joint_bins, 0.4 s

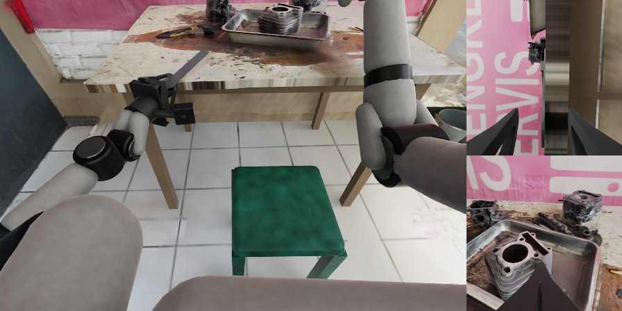R joints -42 -6 5 -93 6 54 -5, 768 -124 174, 97 17 -17, 17 -98 0, 0. L joints 14 64 12 -138 -33 8 -6, 569 233 1, 95 -30 1, 1 0 -100, 45. Torso joints 269. Base. Camera 67 56 284, 69 4 -72, 4 -100 -1

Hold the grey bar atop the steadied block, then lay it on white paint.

128 128 128 128 128 128 128 0 128 128 128 128 128 128 128 168 128 128 128 128
